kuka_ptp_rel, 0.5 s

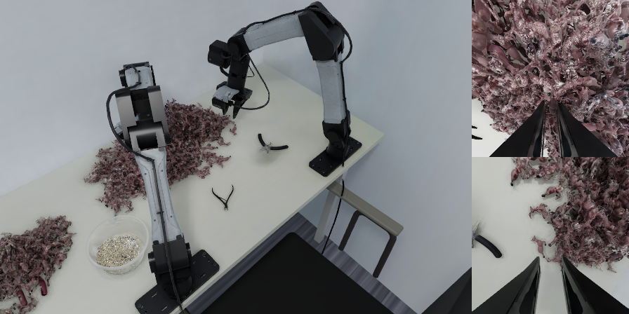R joints 18 108 80 -59 -16 -93, 327 -155 68, -3 28 -96, 93 35 7, 33. L joints -27 137 121 -77 0 -95, 402 99 44, -4 2 -100, 92 -38 -4, 19. Camera -336 447 787, 50 -48 -72, -69 -73 0

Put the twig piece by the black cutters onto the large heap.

R: PTP_REL {A1 -0.17, A2 0.06, A3 0.11, A4 -0.32, A5 -0.25, A6 -0.15}
R: GRIP(32.2)
L: PTP_REL {A1 0.01, A2 -0.08, A3 -0.06, A4 0.04, A5 0.02, A6 -0.31}
L: GRIP(14.6)
